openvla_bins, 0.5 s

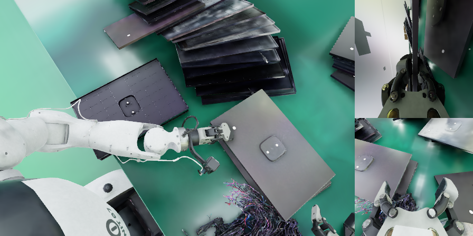R 438 281 675, 50 -47 73, 80 58 -18, 120. L 174 50 810, 98 -11 17, -11 38 92, 3. Camera 908, 0 -29 -96

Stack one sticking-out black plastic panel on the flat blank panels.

128 128 128 128 128 128 255 142 138 140 123 124 137 0
